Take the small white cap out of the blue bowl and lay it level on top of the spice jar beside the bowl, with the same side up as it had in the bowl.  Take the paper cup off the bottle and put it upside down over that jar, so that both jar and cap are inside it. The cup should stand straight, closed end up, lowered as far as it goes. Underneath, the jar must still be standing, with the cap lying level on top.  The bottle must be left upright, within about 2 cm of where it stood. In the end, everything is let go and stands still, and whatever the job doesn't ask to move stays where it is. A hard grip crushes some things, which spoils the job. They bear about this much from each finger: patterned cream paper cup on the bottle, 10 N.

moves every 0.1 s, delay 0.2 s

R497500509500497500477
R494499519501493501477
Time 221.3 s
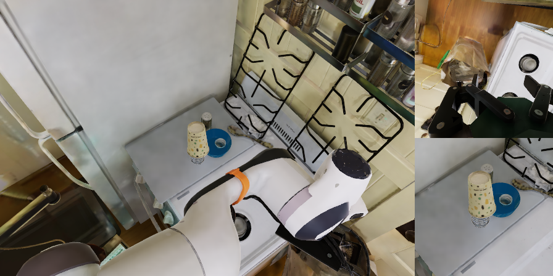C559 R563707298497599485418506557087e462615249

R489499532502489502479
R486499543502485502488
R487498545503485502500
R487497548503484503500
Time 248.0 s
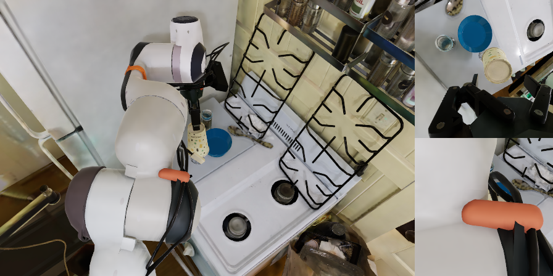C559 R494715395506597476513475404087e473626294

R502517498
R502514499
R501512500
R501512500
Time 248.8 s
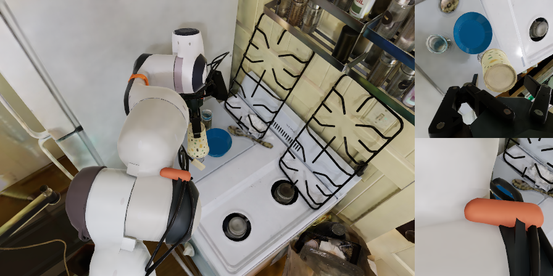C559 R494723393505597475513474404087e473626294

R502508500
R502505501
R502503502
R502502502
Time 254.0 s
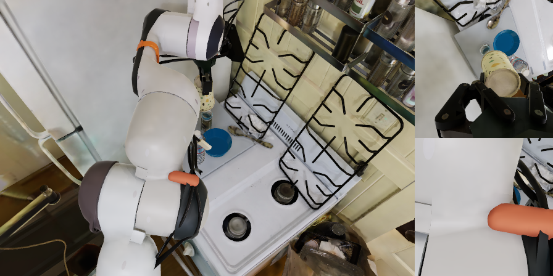C559 R501695418499600502516502401064e477629298

R504534516499501497500
R503532512500502497500
R502528509501501496500
R501524506501501496500
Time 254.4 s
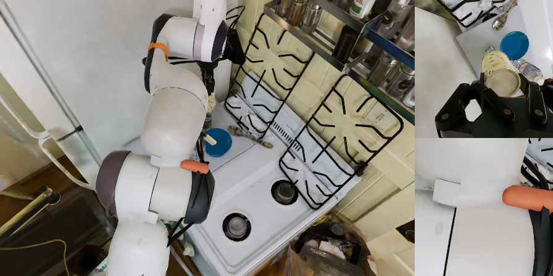C559 R502707425497600499515500401064e481636307

R501521504500501496500
R501518502500501496500
R501514501500501496500
R501513501501501496500
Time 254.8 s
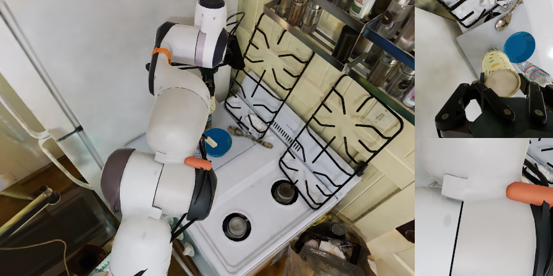C559 R503712426497600500515500401064e481638308

R501512501501501495500
R501512500500501495500
R502512500500501496500
R501512500500501496500
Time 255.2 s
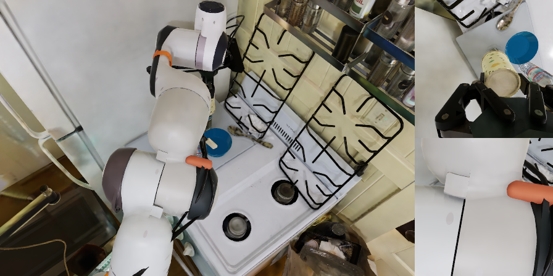C559 R503716427497600500515500401064e482639309

R502509500501501496500
R502507500501501496500
R502504499500500496500
R502503498500500496500
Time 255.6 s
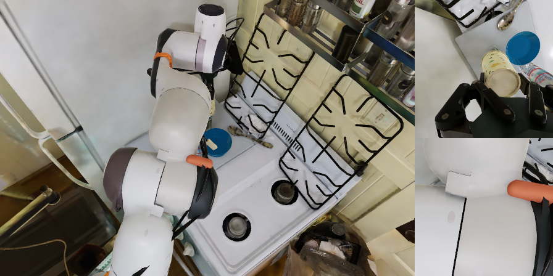C559 R502718427497600500515500401064e482639310

R502503498500500496500
R502503498500500496500
R502503498500500496500
R502503498500500496500
R501502499500501496500
R501501498500501497500
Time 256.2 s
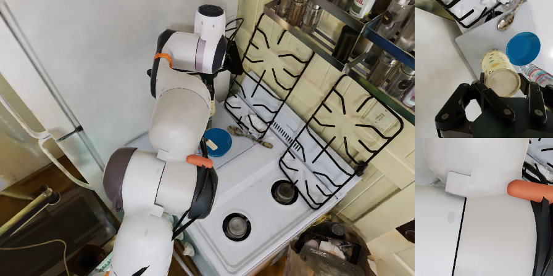C559 R503719427498600500515500401064e482639310

R500499498
R501498498
R502497498
R502497498
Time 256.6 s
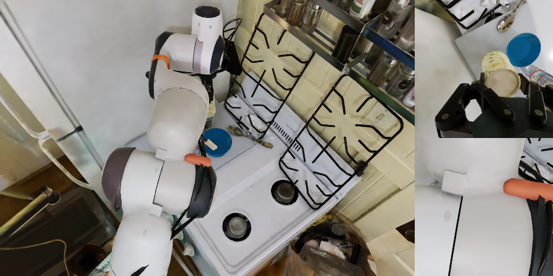C559 R503719428500600500515500401064e481639310

R502497498
R501497498
R501497498
R501497498
R500497498
R500507498
R500517497
R500530497
R501540497499500499500
R500544498
R500545500
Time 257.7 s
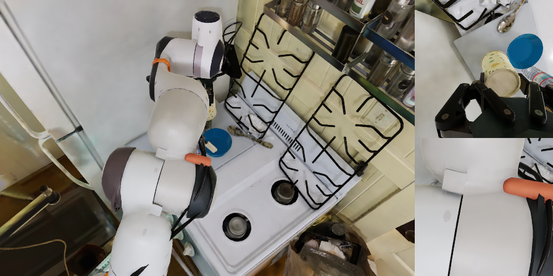C559 R503724427500600500515500401064e481639310

R500532501
R500527501
R501523500
R501517500
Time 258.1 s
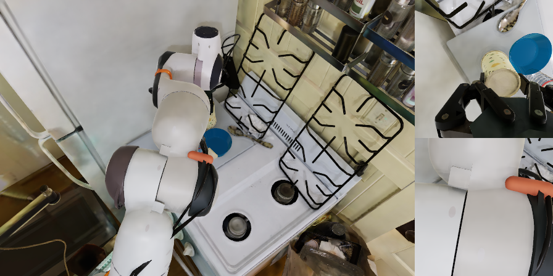C559 R503736426501600499515499401064e482641311

R501517499
R501517499
R501516499
R501513500
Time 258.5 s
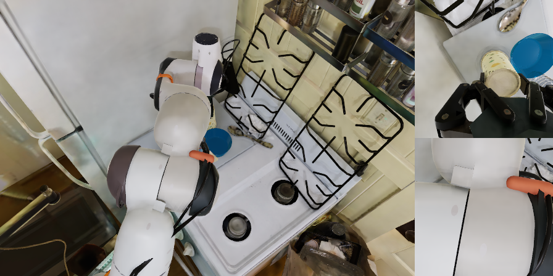C559 R503741426501600499515499401064e482642312

R501512501
R501511501
R501511502
R501512502
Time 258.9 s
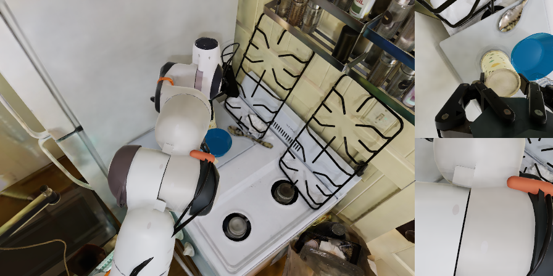C559 R503745425501600499515499401064e483642312

R501512502
R501511502
R501508502
R501506502
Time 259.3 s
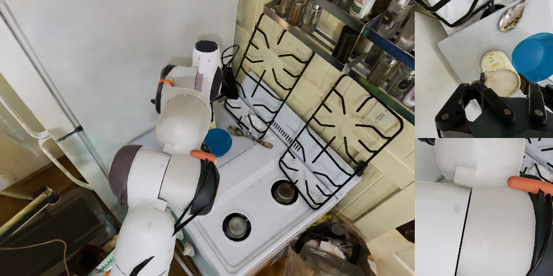C559 R503747425501600499515499401064e483643313

R501504503
R501503503
R501503502
R501504502
R501504502
R501504502
R501503502
R501503502
R501503502
R501503502
R501503502
R501503502500500501523
R501503502500500501523
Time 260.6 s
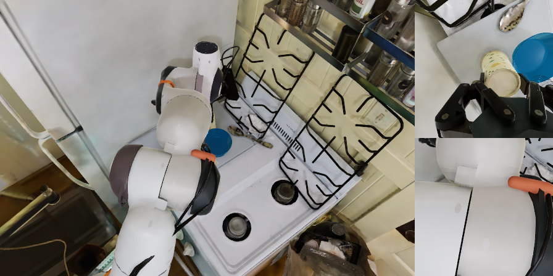C559 R503748425501600499515499401064e483643313

R501503502500500501521
R501501502500500501512
R501499503
R500498503
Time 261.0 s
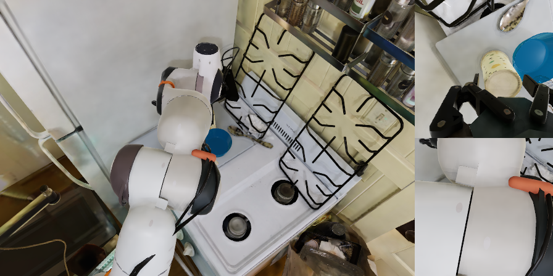C559 R503749425501600499515499401087e483643313

R500497503
R500498503
R500498502
R500498502
R500498502
R500498502
R499498502
R499498502
R499492502
R499485501
R498472500
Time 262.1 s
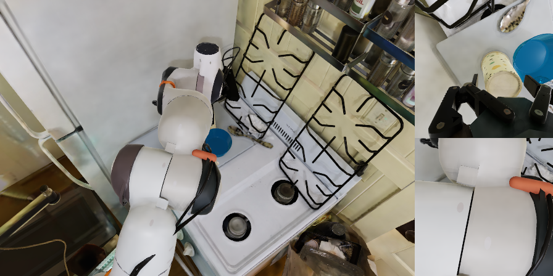C559 R504749425501600499514499401087e483643314

R497460498
R496451495
R495445493
R495451492
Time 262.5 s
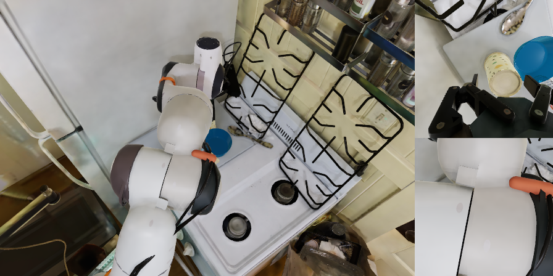C559 R505742427502600500514500401087e483642313

R494459492
R494475492
R493487492498499503500
R493494492498499503500
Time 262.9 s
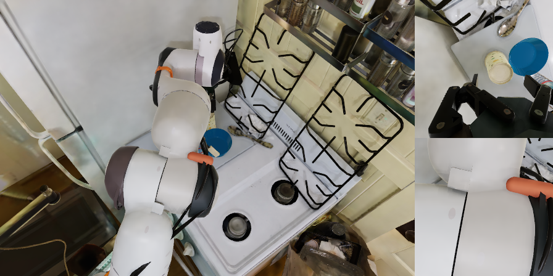C559 R505729427503600501514500401087e482640311

R493496492498499503500
R493496493498499503500
R493496493498499503500
R493496493498499503500
R493496493498499503500
R493496494498499503500
R493495495
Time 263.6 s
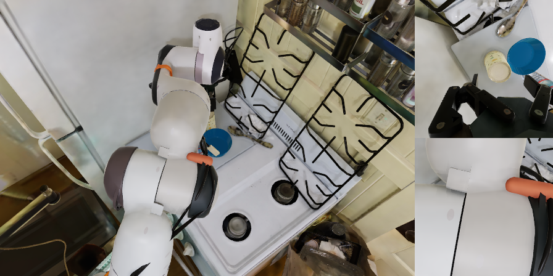C559 R505729427503600499514499401087e482640310

R495495497
R495496497
R496496497
R496497497
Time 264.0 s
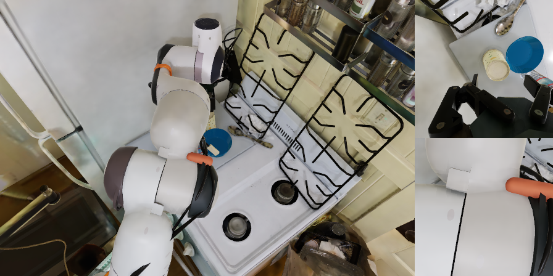C559 R505728426502600498514498401087e482640310

R496497498
R496497498
R496497498
R496497498
R496497498
R496497498
R498497498
R499498498
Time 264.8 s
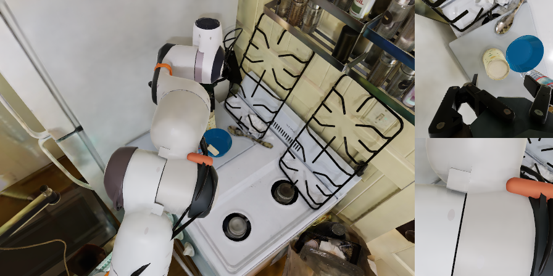C559 R504728426501600498514498401087e482640310

R499498498
R499499498
R499499498
R499499498
R499499498
R500499498
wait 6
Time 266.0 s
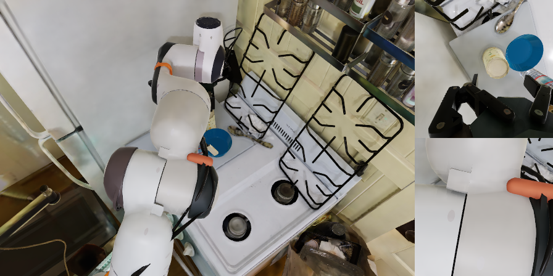C559 R504728426500600498515498401087e482639310

hold
hold
hold
hold
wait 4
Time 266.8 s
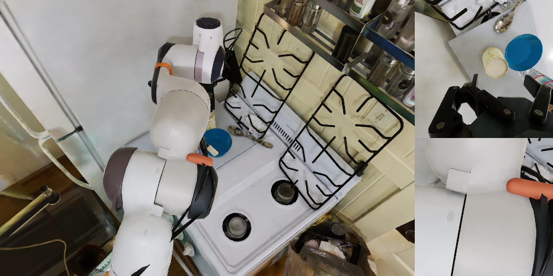C559 R504728425500600498515498401087e482639310

done
